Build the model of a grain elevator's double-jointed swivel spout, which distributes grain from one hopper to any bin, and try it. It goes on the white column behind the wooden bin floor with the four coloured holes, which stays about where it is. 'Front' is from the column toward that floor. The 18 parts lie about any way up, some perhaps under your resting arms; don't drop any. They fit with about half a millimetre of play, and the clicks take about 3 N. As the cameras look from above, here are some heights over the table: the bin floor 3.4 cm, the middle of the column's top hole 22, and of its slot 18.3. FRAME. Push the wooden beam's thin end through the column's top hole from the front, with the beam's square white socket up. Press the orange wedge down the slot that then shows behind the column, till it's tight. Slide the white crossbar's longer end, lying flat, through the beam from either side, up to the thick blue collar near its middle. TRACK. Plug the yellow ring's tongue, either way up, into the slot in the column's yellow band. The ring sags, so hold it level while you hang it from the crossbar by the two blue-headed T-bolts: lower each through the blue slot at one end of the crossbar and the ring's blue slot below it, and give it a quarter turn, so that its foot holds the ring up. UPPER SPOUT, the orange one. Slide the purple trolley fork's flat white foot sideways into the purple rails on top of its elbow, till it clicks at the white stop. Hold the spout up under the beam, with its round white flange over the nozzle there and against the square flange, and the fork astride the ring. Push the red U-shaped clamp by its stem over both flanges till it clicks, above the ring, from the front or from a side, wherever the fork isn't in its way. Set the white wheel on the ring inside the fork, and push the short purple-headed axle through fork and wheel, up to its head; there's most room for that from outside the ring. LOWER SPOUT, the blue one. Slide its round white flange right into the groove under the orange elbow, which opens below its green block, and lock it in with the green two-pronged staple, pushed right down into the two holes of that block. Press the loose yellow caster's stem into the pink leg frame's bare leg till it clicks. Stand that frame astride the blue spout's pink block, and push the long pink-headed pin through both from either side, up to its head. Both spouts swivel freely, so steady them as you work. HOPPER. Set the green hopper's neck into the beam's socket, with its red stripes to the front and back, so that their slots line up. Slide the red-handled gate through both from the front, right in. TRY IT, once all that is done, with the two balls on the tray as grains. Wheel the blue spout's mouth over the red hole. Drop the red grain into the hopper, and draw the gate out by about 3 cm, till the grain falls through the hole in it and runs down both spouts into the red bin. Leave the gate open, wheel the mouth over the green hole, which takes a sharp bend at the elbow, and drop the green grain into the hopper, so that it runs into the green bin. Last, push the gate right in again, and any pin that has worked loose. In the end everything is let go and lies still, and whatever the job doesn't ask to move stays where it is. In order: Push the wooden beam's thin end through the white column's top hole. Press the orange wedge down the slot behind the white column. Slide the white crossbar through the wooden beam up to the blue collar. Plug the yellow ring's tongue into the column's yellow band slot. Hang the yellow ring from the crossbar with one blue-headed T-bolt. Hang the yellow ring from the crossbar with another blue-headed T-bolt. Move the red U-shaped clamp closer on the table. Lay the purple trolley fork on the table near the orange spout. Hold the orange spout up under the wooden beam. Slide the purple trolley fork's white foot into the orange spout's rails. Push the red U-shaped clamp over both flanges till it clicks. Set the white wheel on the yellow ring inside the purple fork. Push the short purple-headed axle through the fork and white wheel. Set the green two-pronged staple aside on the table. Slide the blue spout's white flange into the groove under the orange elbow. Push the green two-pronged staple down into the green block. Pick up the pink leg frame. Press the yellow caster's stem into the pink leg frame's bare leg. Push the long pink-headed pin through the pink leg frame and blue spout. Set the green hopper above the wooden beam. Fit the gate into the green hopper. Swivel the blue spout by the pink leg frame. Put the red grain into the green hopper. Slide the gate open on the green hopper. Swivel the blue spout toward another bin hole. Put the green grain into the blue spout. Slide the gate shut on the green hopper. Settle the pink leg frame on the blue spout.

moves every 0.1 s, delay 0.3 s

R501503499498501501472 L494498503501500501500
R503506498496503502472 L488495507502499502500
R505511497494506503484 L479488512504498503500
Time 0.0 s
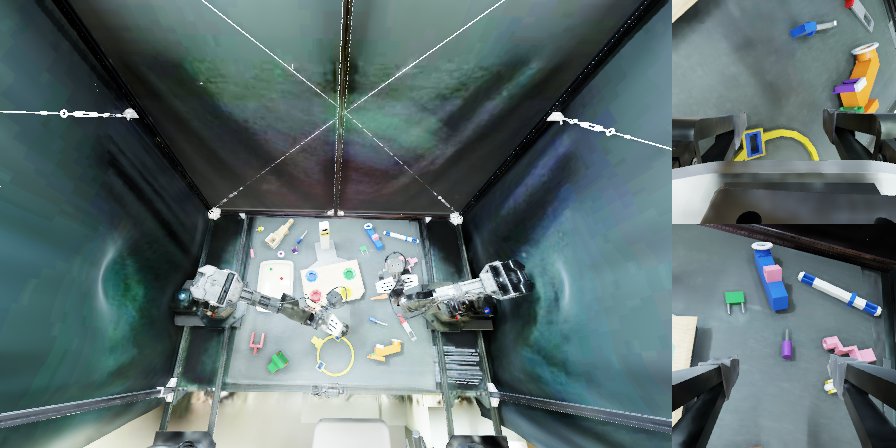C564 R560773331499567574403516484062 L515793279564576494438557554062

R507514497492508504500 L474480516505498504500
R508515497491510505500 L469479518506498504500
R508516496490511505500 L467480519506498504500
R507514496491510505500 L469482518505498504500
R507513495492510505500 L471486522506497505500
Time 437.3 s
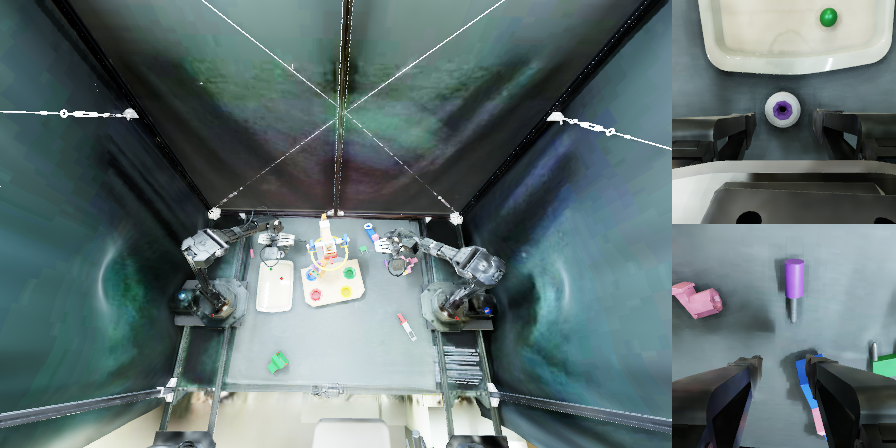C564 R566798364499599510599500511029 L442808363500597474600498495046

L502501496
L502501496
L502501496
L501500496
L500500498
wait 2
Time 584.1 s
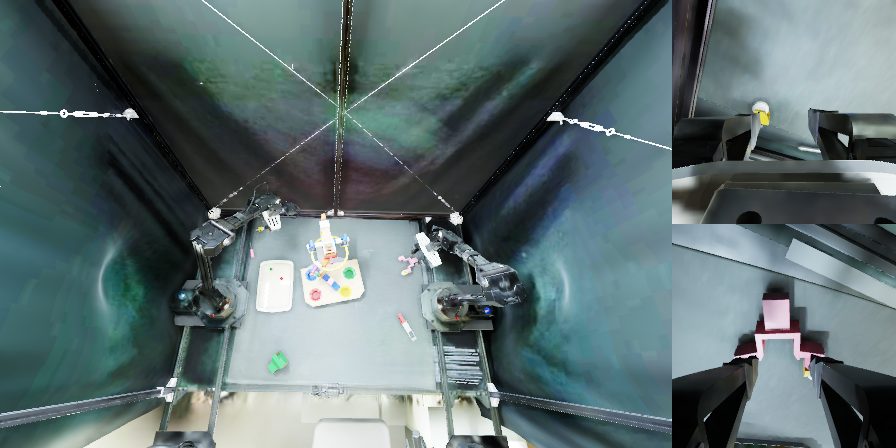C564 R591798351472595488462501593034 L426799388474596488461501592038

R503502502
R507504504
R511510507
R512513507
R510512506
R506512502
R503511500
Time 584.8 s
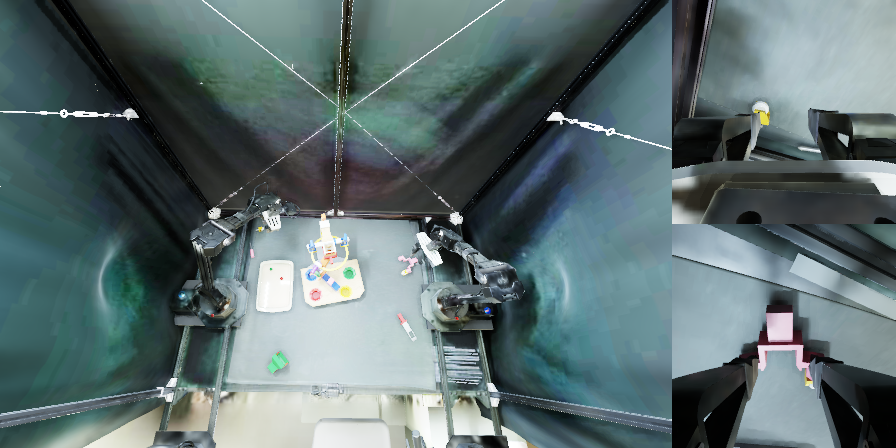C564 R593800353472595487461501592034 L426799388474596488461501592038

R501511499
R501510496
R502509495
R501509493
R500510492
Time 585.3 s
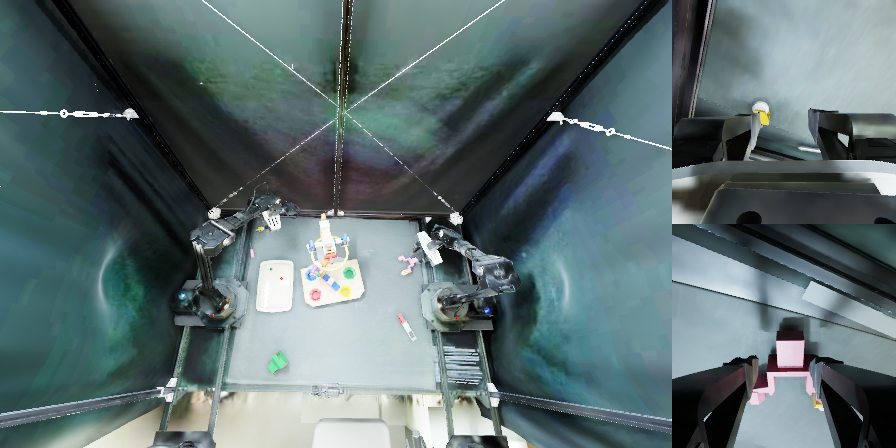C564 R594804355472595489462499592034 L426799388474596488461501592038

R500510492
R500508492
R501505492
R501504492
R501504492
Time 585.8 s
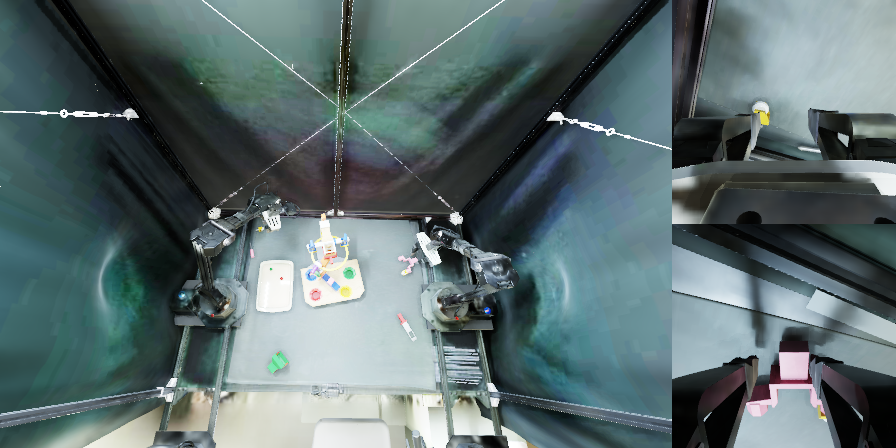C564 R594807356472595489463499593034 L426799388474596488461501592038

R501503492
R501503492
R500502494
R500501497
R500501498
hold
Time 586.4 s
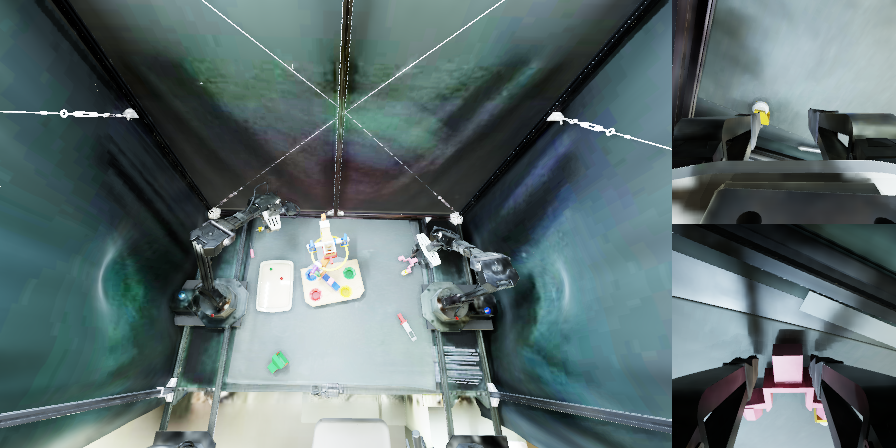C564 R595808354472595488463500593034 L426799388474596488461501592038

hold
hold
hold
R500500500500500500465
R500500500500500500465
R500500499500500500480
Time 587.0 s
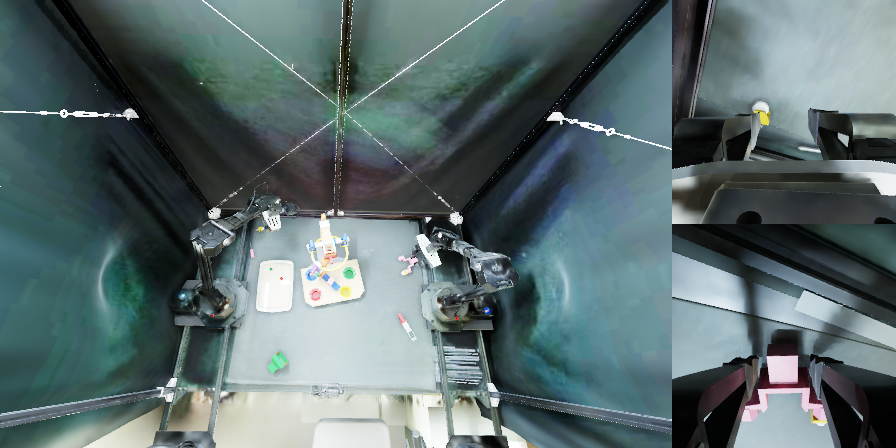C564 R595808354472595488462501593034 L426799388474596488461501592038

R500500500500500500482
R500500500500500500482
R500500500500500500482
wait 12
L496503503500500500495
L492505505500501499495
L486510509
L481514509
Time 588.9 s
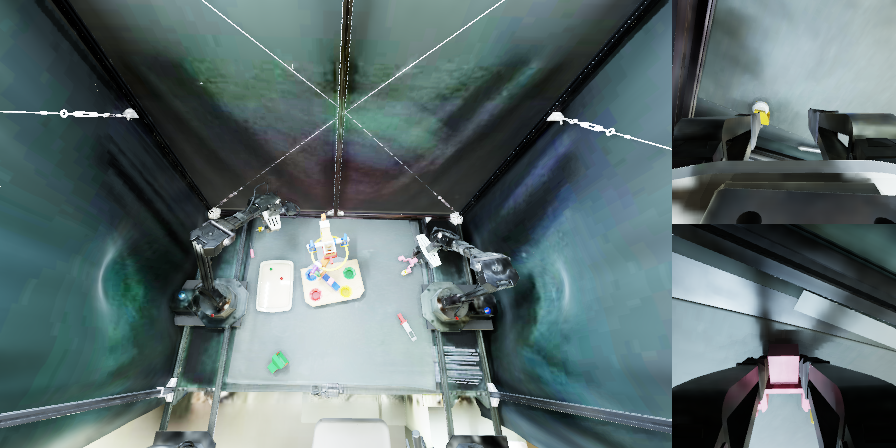C564 R595808354472595488462501593019 L426799388474596489461501592038

L481515506
L485518502
L488519499
L490518497
L490517497
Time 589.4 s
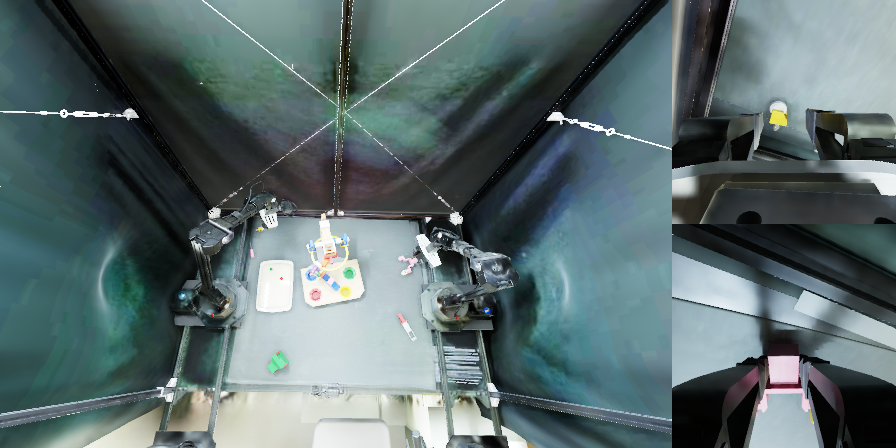C564 R595808354472595488462501593019 L422801392476597491462499592034

L491515497
L492514497
L491515496
L491516495
L492513496
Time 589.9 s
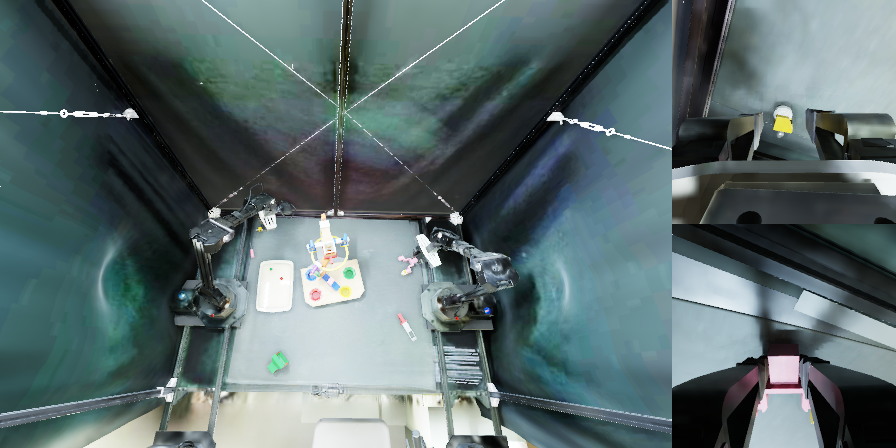C564 R594808354472595488462501593019 L421805392476597491462499592034

L493511496
L493508496
L494508496
L494508496
L494507497
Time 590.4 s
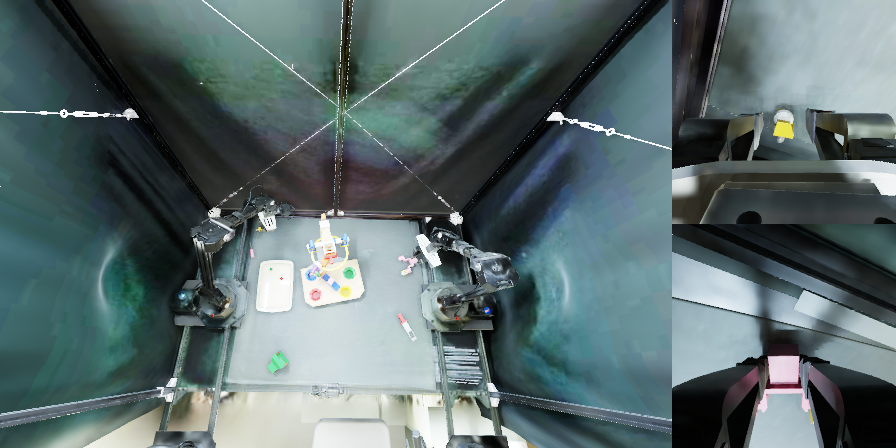C564 R594808354472595488462501593019 L420807392476597491462499593034

L495506497
L497504498
L499502499
hold
hold
hold
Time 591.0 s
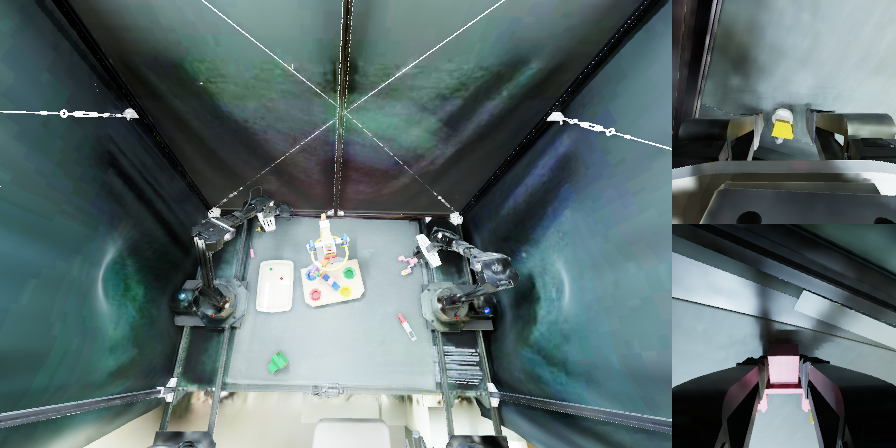C564 R594808354472595488462501593019 L419809391475596489462501592034

hold
L499500499500501500465
L499499499500501500465
L499499500501500500480
L500499501501500500484
L500499501501500500484
L500499500500500500484
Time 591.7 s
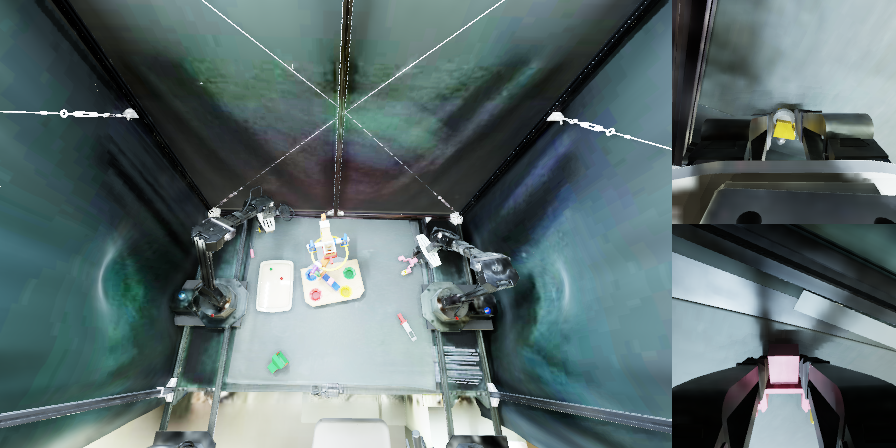C564 R594808354472595488462501593019 L418810391475596489462501593016

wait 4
R500493500 L500492500
R500486500 L500485500
R498475499502498500490 L500472499501502499490
R496468500504497500490 L500462498503504498490
R491470499508492500490 L499459490504510497490
R487475497511488501490 L496462481504514496490
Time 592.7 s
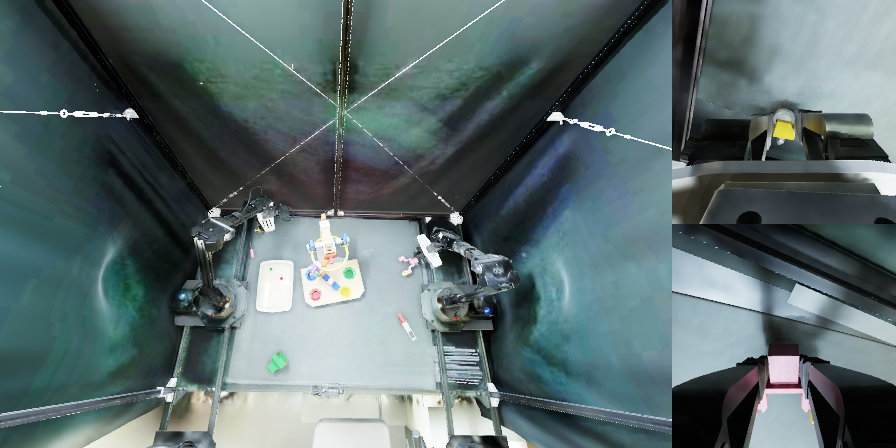C564 R595806352472595487462502592019 L418808390474596488463502593016

R489484498509490501490 L498474484503512497490
R489489492509489500490 L498479480504514497490
R489491488510487500490 L494480474505517497490
R490493491509489501490 L497484479504514498490
R490492490510488501490 L496486476505516498490
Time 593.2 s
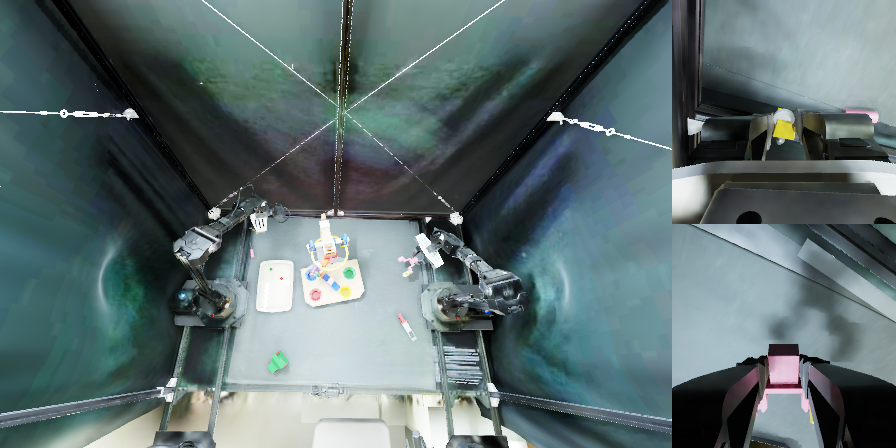C564 R591796349473596493450492586019 L415793385477597496476499597016

R489491489512486501490 L493487471505519498490
R491494491509489501490 L496490479504514498490
R491494490509488501490 L495494479504515499490
R491494487511486502490 L492496474504519499490
R487491485514482503490 L494497472506522500490
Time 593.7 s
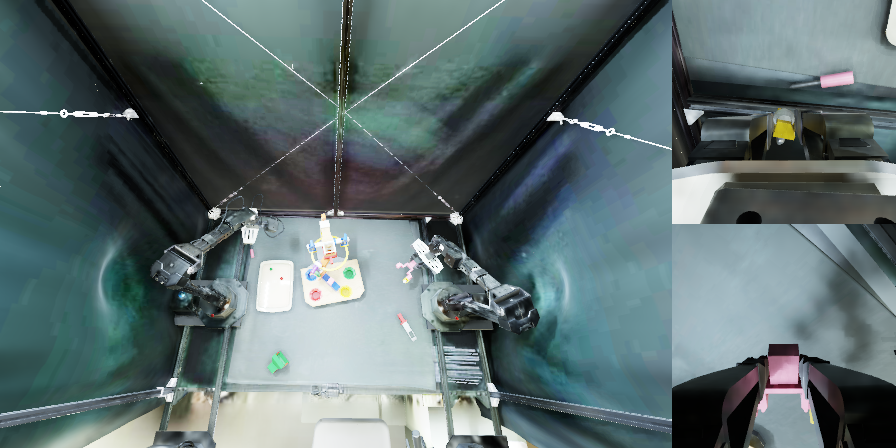C564 R587792343472596503435479573019 L411786373480598508499492600016

R487492484514482503490 L496499475506522501490
R486493485513482504490 L500502480506523502490
R485493487513482504490 L502503485507523502490
R482493489513482505490 L507504489507522503490
R480492490513482506490 L510503493508522504490
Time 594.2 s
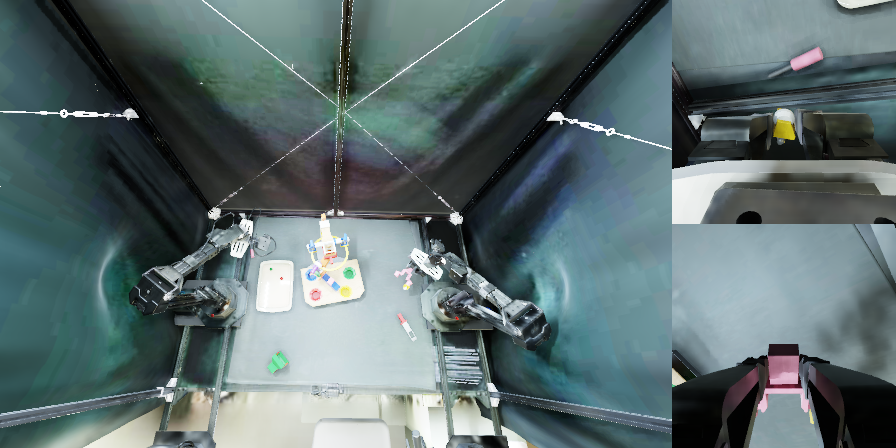C564 R583789336467593513421465551019 L407784363485596522527483595016

R477491491513482507490 L516501497508522505490
R475490493513482507490 L520500500508522505490
R471489493513482508490 L525500501508522504490
R469488493512483508490 L528499502508522504490
R465487493512483509490 L531498501509523504490
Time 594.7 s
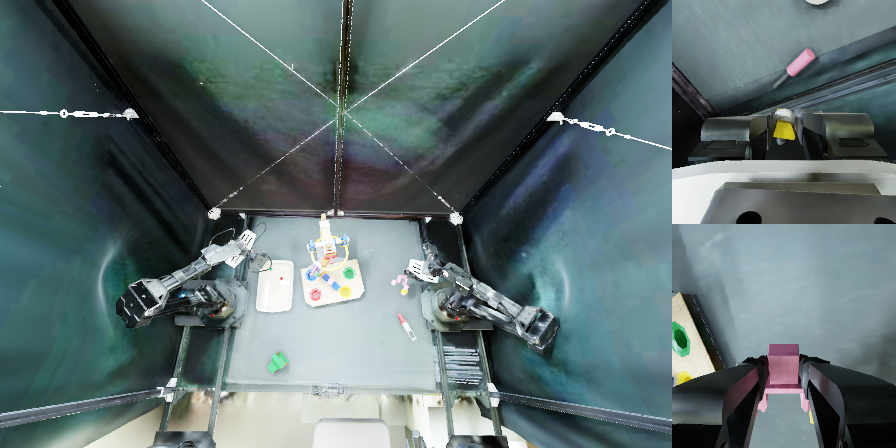C564 R576787329454587519415451518019 L409784359491592539556473578016

R463486494512483509490 L532498499509522504490
R461486493512484508490 L534497496509522503490
R460484491512484509490 L534497494508522503490
R458480490514484510490 L534497492508522502490
R457478490515485511490 L535497490508522502490
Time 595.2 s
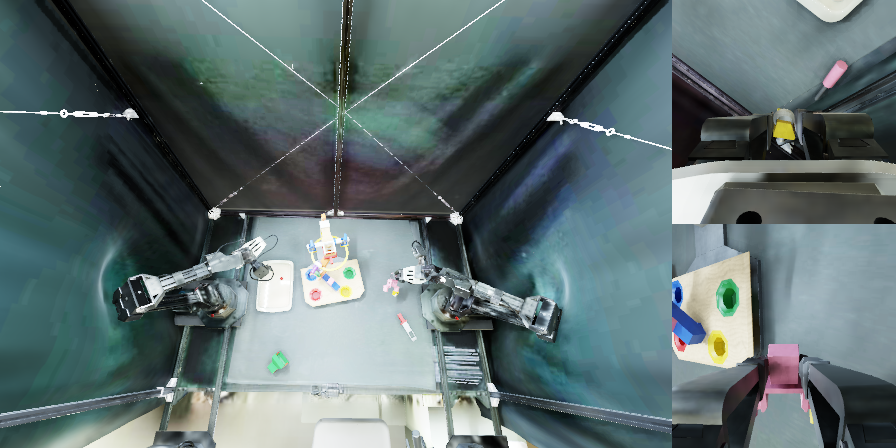C564 R562782325438576520422440482019 L422782360503584554581466548016

R457477487515486511490 L535497487508522501490
R458477485515486511490 L535498484508522501490
R470481492511491508490 L524499489505515501490
R474483492510493508490 L522499488504514501490
R475483492510493508490 L520500488504513501490
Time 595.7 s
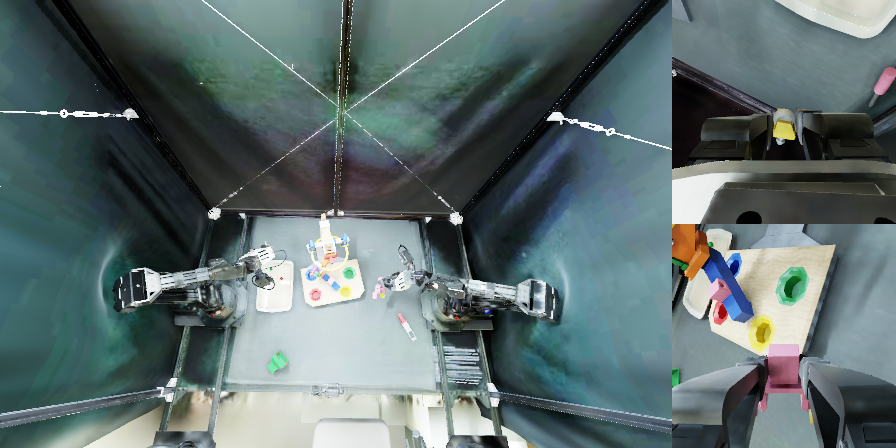C564 R549778319425564517436438455019 L434779357520577561591463518016

R473482488511492508490 L522500485504514502490
R479485492508495506490 L516501489503510502490
R482486495507497505490 L513501491502508501490
R484486495506498505490 L512503491502507501490
R484486494505498505490 L512502490502507501490
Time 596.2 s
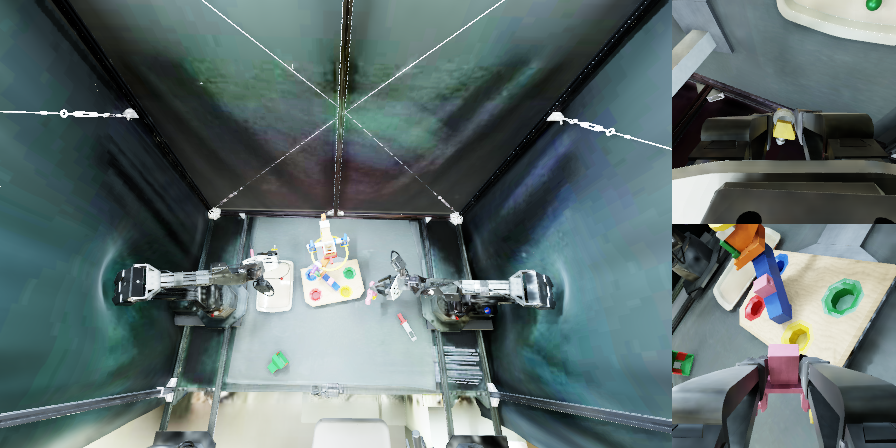C564 R541775313418556515448441438019 L443777352532572561592462496016

R485487494504498505490 L510503491501507501490
R486488496504499505490 L509503492501506501490
R487488497504499504490 L509502494501505501490
R488489497504498504490 L508503493501505502490
R488489498503498504490 L508504493501505502490
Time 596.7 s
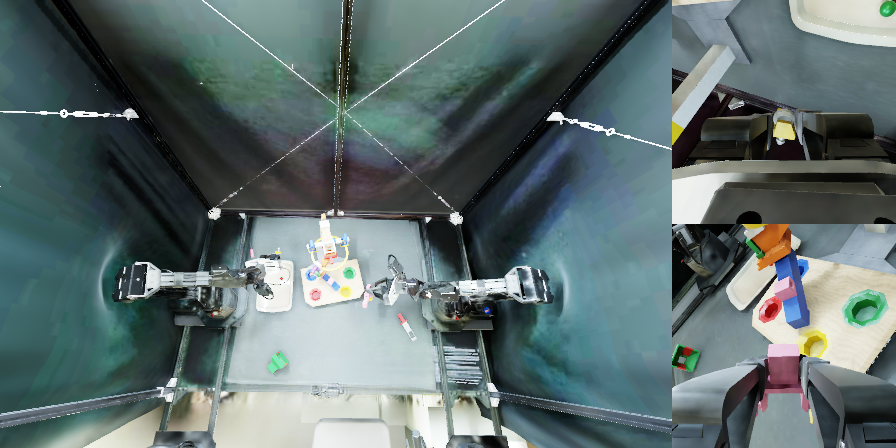C564 R537773310415551515454444431019 L446777349539570560591461487016

R488488498503498504490 L508503493501505502490
R490490498503499503490 L506504495500503502490
R491490500502500503490 L504505497
R492491501501501503490 L503505498
R492490502501501503490 L503505498
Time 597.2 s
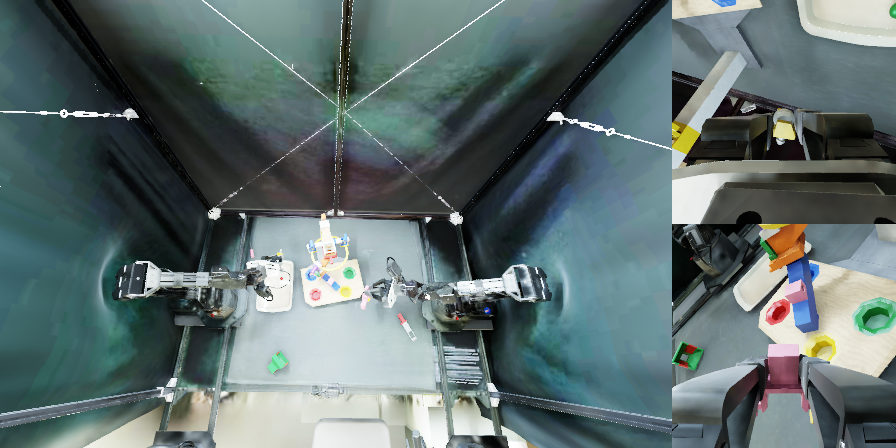C564 R535772309414549515457446427019 L449776347542569559590461481016

R492491501 L503505498
R492492501 L503505498
R494493501 L503503498
R497496500 L502501499
R498497499 L502499500
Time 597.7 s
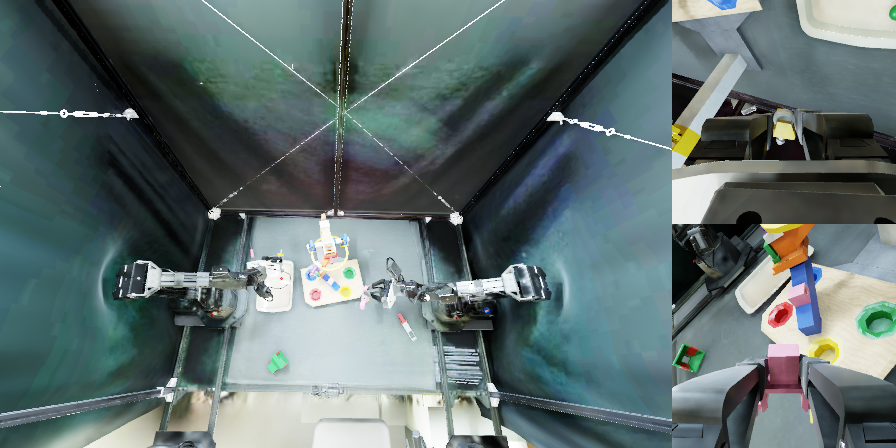C564 R534772309413548516458446427019 L449777347542569559590462480016

R499498500 L502498500
L501499500
L501498500
hold
hold
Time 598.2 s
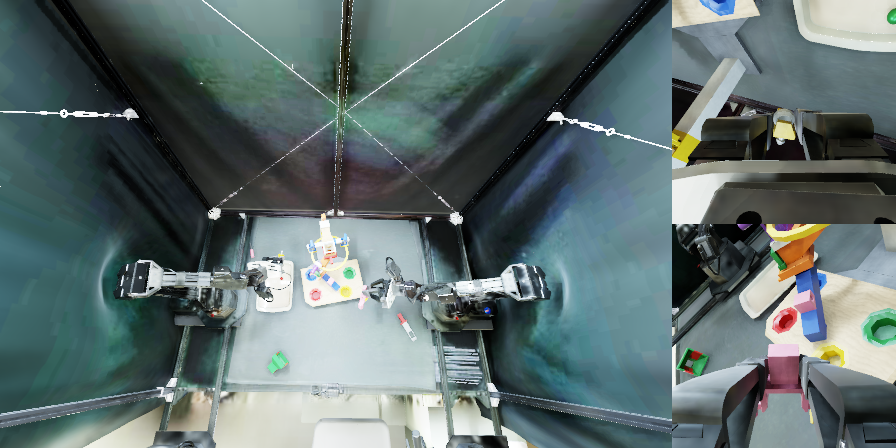C564 R533770309413546516458447426019 L449778346541570558591463480016

hold
R492496489506496503490 L510498490503508499490
R484492479513493506490 L520496478505515499490
R480489469518491508490 L525495468506521498490
R481487467519492508490 L524498464506522499490
R485488468519493508490 L519500464506522499490
R489487469519495508490 L517501463506522500490
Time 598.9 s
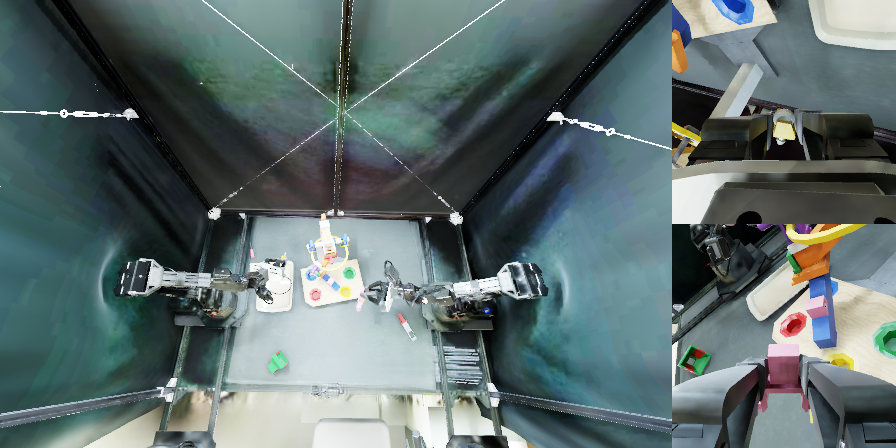C564 R530769305410541516464453419019 L454776342549567556587463468016

R494491480513497505490 L510502475504515500490
R497493480513498505490 L507503474504514500490
R498492478515498506490 L508503469504517500490
R499493479512498505490 L506503474503514500490
R501493478513498505490 L504503472503514500490
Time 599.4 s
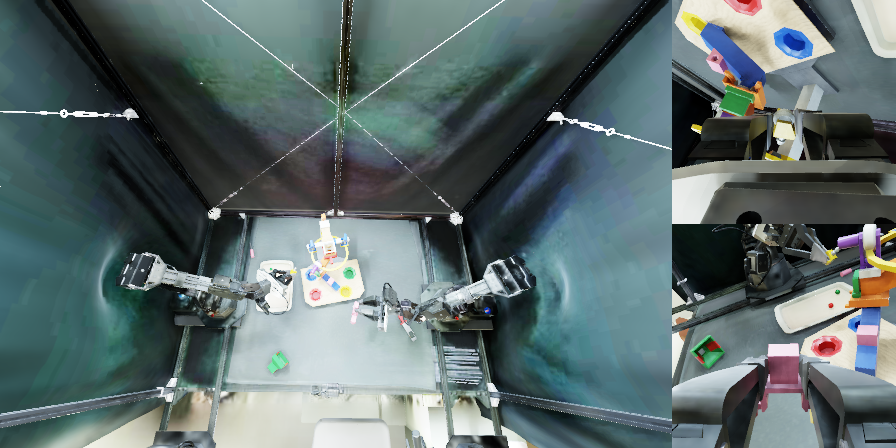C564 R524766293405527517477476406019 L464774328567561543571465439016

R503493478516499505490 L504503468504516500490
R503494481513499504490 L502504473503514500490
R506493479513499505490 L501504470503515500490
R508493478516500505490 L501504467504516500490
R507494481513499504490 L500504472503514500490
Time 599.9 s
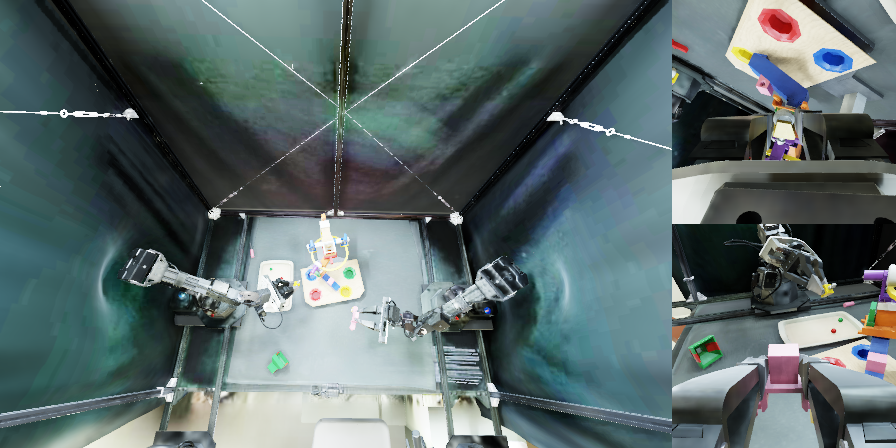C564 R524764284403517518481495402019 L468773315576558530555468423016

R510494480513499504490 L499506470503515501490
R512493480516501505490 L500508468504516502490
R511494483512501505490 L499508473504514502490
R513493481513501505490 L500510472504515503490
R516491481517502506490 L503511468505518504490
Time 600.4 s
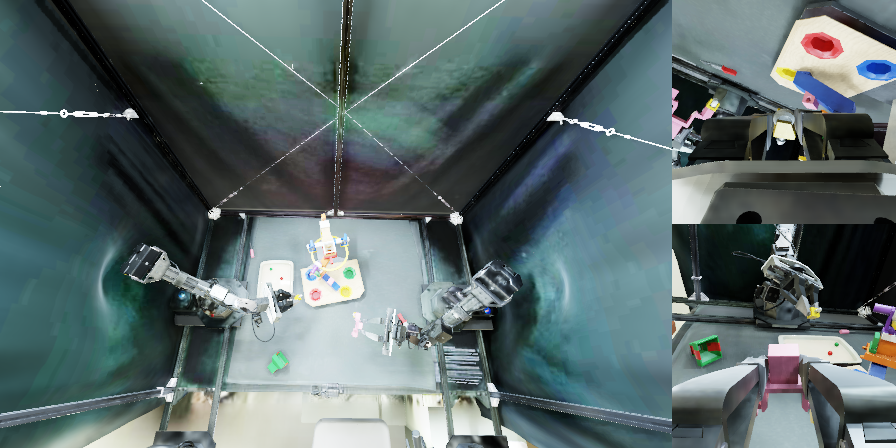C564 R527761276402507520482516403019 L470772303582556515537471412016

R513493484512500504490 L502508476504513504490
R510492482512500505490 L505507474504514504490
R508490483516502507490 L509509470504517505490
R504489481515501509490 L515512465504520506490
R499490482512500508490 L519512465503520506490
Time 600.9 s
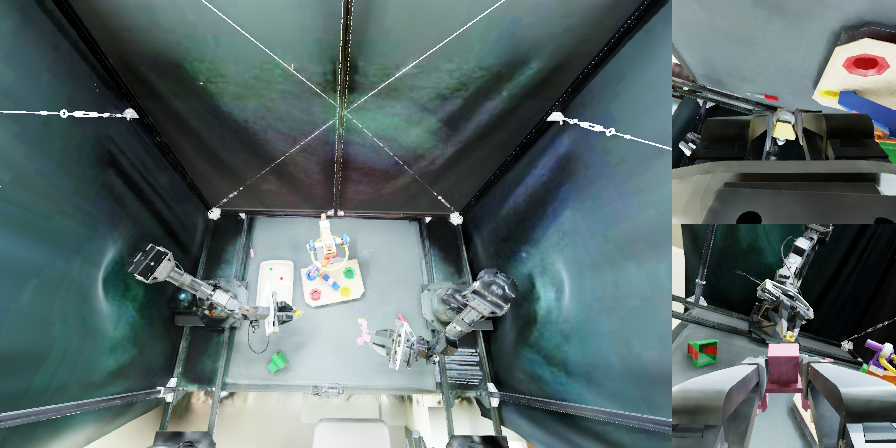C564 R532759267402496520480536409019 L472776290581559500516478404016

R497493491506500505490 L514508480501512504490
R498495496502500503490 L519506484499511502490
R500497500 L526506483500514501490
R500497502 L524505486500512500490
R501498502 L528503488500513498490
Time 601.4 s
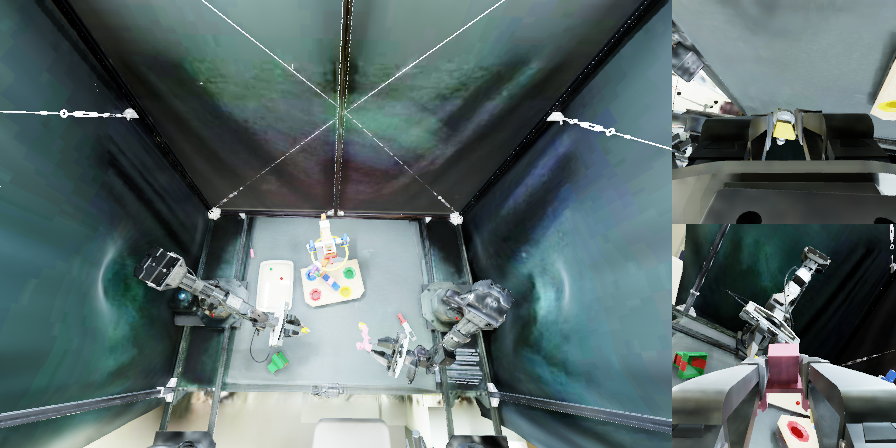C564 R532756261403484520475550417019 L478780276574565481489484402016

R501498502 L533502487499514495490
R501498502 L532501490498512495490
R500498502 L534499494496509493490
R500499502 L538497496497510490490
R501499502 L535496500497508491490
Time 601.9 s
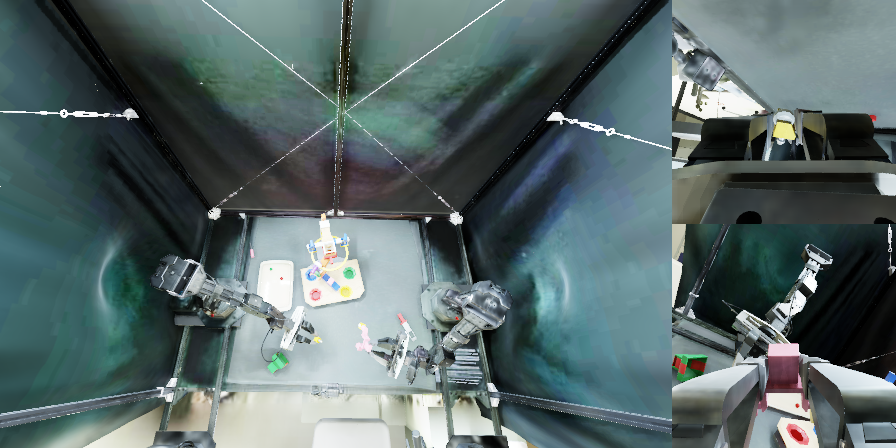C564 R532756261403483520474550417019 L491782269569564466466488407016

L536494504497506489490
L538494506498507486490
L533493507498505487490
R500502501 L531491511498503487490
L528490511498503487490
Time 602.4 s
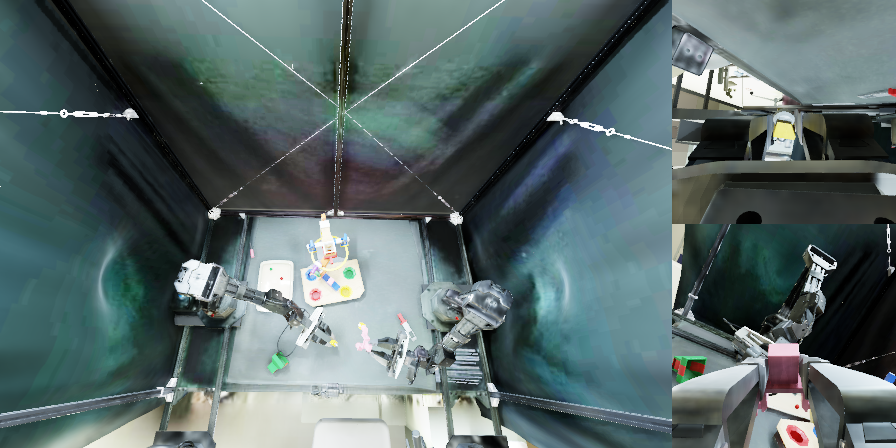C564 R532755261404482520474550417019 L506783266571554454449493414016

L526489512498502488490
L522490511499501490490
L515489508499500493490
L510488503499499496490
L507486501499499497490
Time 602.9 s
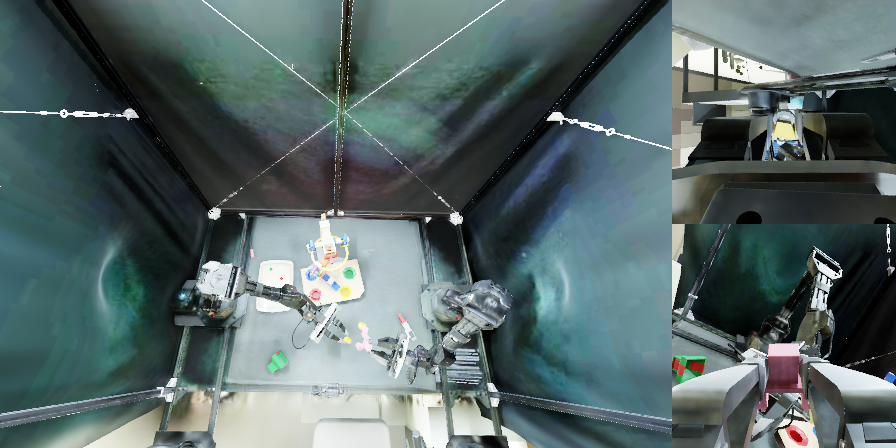C564 R532755261404482520474550417019 L519782269575540448443502418016

L506486500499499497490
L505486499
L504487498
L503487497
L503486496
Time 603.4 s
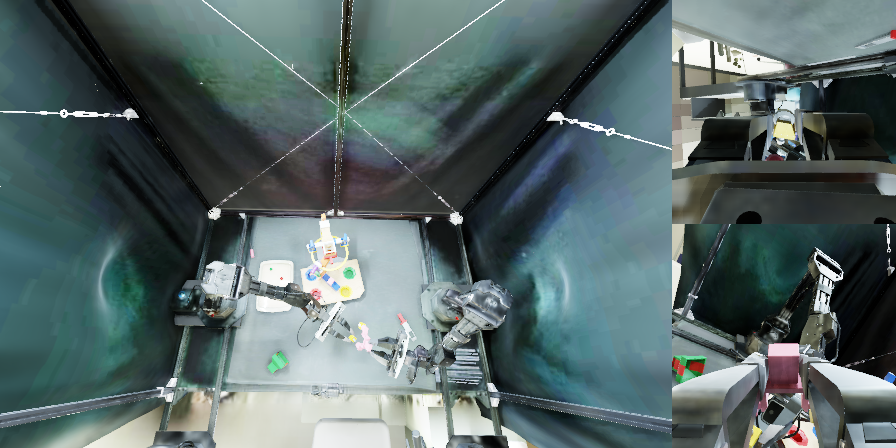C564 R532755261404482520474550417019 L523780270577537448443505418016

L502486496499500497490
L502487497499500497490
L501489498
L500489499
L500489500
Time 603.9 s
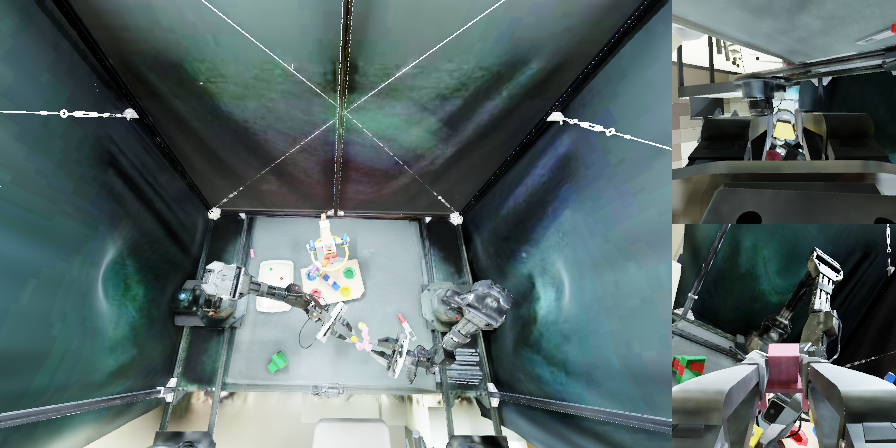C564 R532755261404482520474550417019 L524778269577537449443505418016

L500490499
L500490499
L499491499
L499491500
L500492499
L500495500
hold
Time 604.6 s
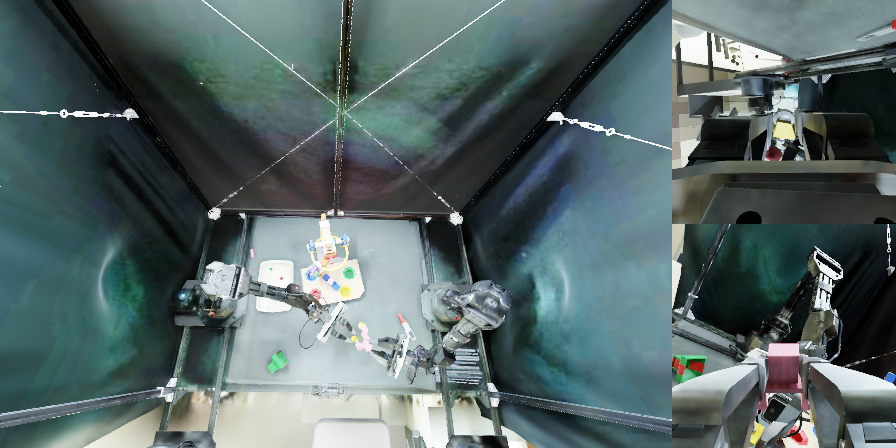C564 R532755261404482520474550417019 L524777269578536449443505418016

hold
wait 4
L499502500499502500490
L498501499497504500490
L498502500496505500490
L500504504496504500490
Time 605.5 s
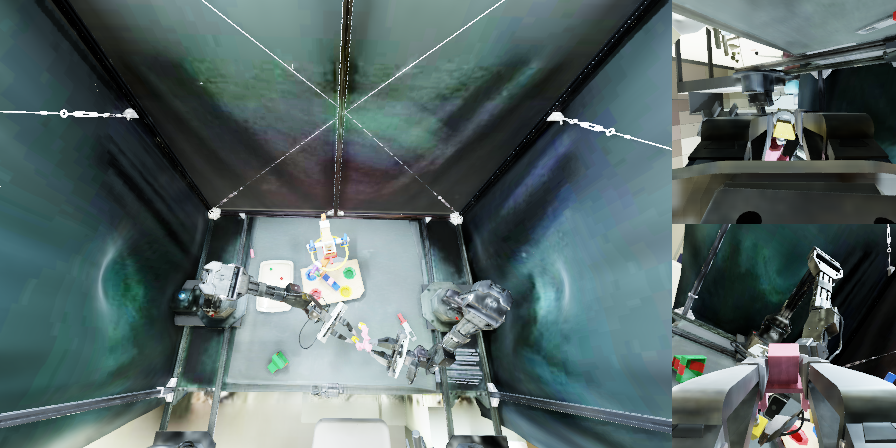C564 R532755261404482520474550417019 L524775269578535448443506418016

L501506503498503501490
L502507503
L503507503
L503507504
L503506504
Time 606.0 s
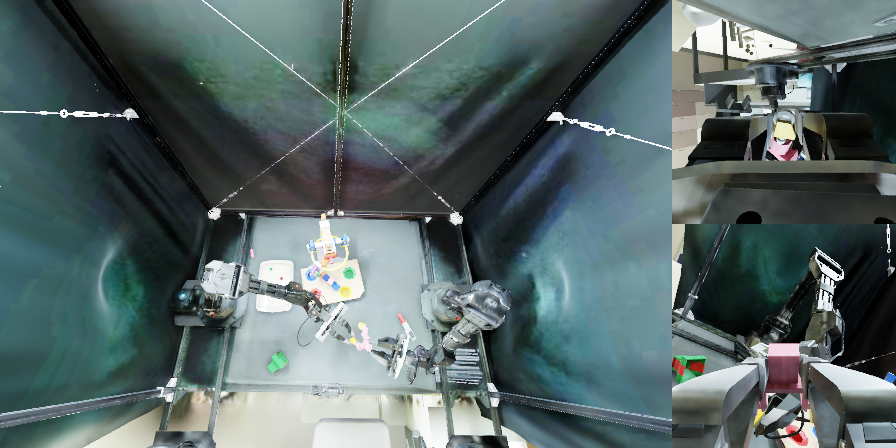C564 R532755261404482520474550417019 L523774267575532441437504422016

L502505503
L502504504
L502501502
hold
hold
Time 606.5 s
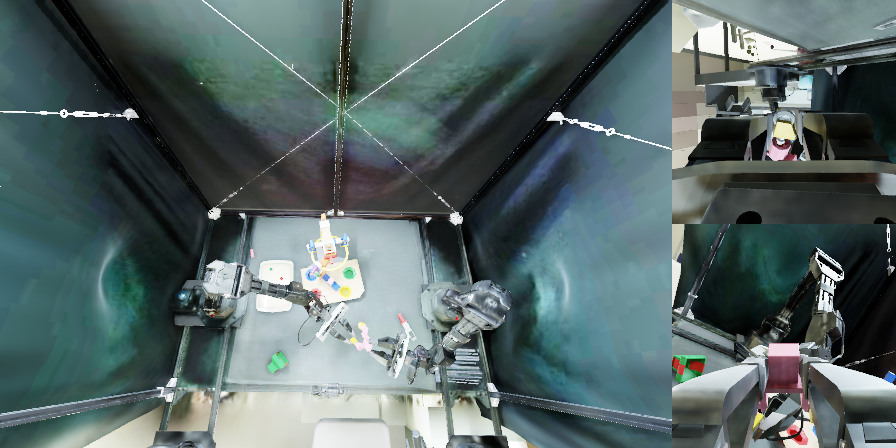C564 R532755261404482520474550417019 L523775268574532441437503422016

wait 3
L500500501499500499490
L501499501
L501498501
hold
L500499499
L501498498
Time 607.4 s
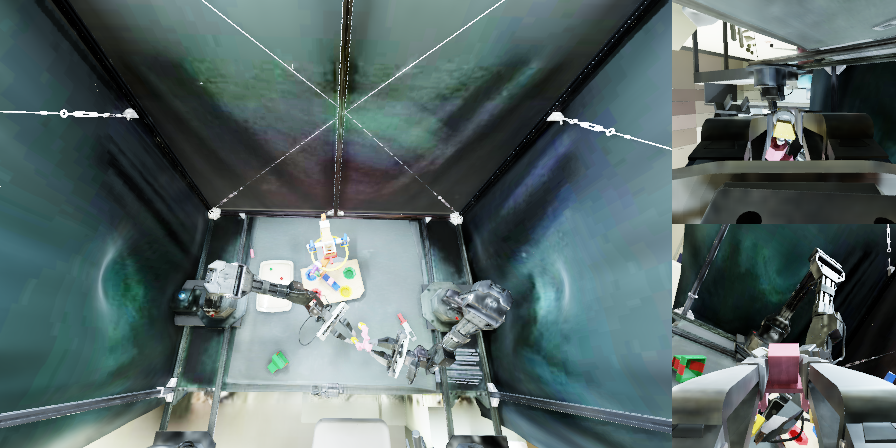C564 R532755261404482520474550417019 L524776268574531441437502422016

L501497498
L501497497
L501497496
L500496496
L501496497
L500496495
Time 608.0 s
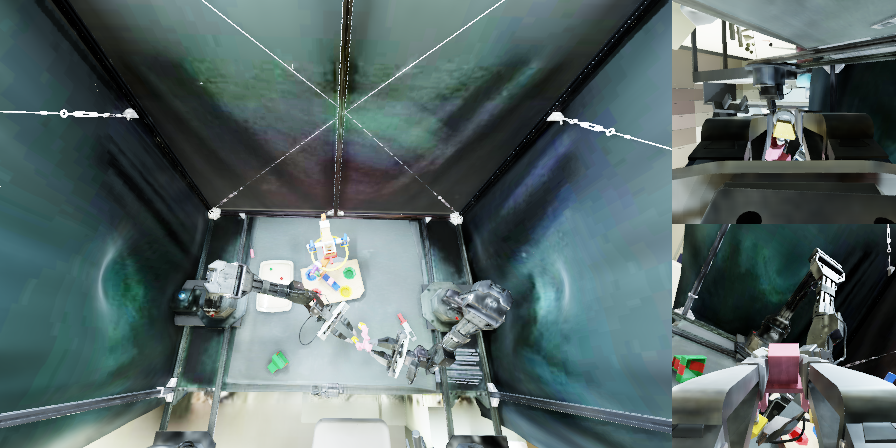C564 R532755261404482520474550417019 L524775269575531441438503422016

L500495495
L500496494
L500494493
L499494492
L499495493
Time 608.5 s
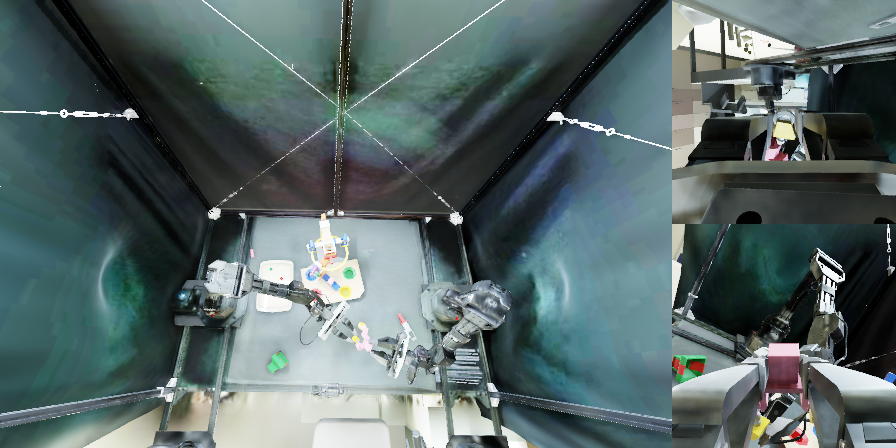C564 R532755261404482520474550417019 L525775269575531442438502421016

L499494493
L499494494
L498495494
L498495494
L498495494
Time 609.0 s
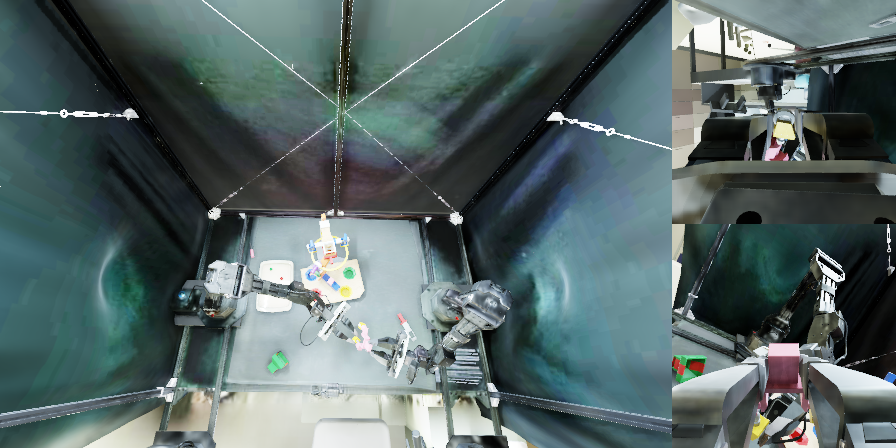C564 R532755261404482520474550417019 L525775268575532442438502421016

L499495496
L499495496
L499495496
L499495497
L499496498
L500496498
L499497498
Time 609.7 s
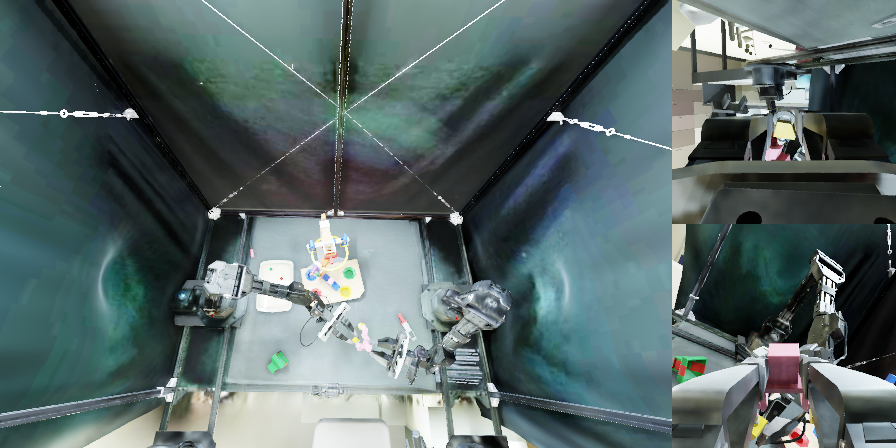C564 R532755261404482519474550417019 L525774268575532442438502422016

L500497498
L500497498
L500498498
L500497499
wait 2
R500502502
hold
R500502501
R499501502
R500502502
R500502502 L500500499
R499503502 L501500498
R499502501 L501500498
R499503502 L501500498
R499503502 L501499498
R500503502 L501500498
R499503502 L501500498
R499503502 L501500498
R499502502
R499502502
R499503503
R499503503
R499503503
R499503504
R499503504
R498504504
R498504504 L499502502
R498503504 L498503503
R498503504 L498504503
R498504504 L496506503
R498503504 L495506503
R498504504 L494507502
